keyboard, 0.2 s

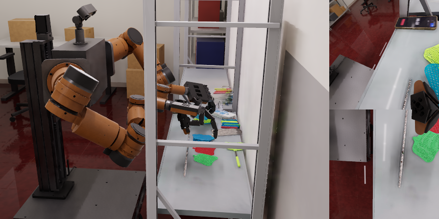R 140 708 1613, -1 100 0, -70 -1 71, 112, tips -94 -58 161, -150 -178 145, -125 -198 142, -37 -90 43, -19 -109 35. L 192 772 2056, -27 93 25, 54 -7 84, 96, tips -90 61 159, -143 171 144, -111 183 148, -37 90 43, -18 109 34. Camera 851, 0 34 94, 100 0 0

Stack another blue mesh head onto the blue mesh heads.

R> x1 L> d2 s40 i1 e12 x1
